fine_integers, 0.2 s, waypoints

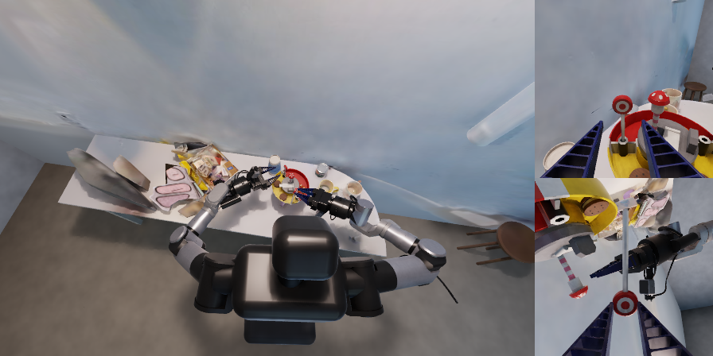R 364 -69 285, 39 89 -23, -80 45 39, 29. L 480 28 254, 46 -89 -2, -89 -46 0, 46. Camera -1 53 1270, 40 2 -92, 2 -100 -1
36400,-6880,28460,-7038,18185,10925,2889,48048,2824,25382,15728,-9568,15393,4630

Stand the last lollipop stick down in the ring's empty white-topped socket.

37433,-8333,29176,-11000,15045,8923,0,48070,2870,25387,15667,-9611,15399,4736
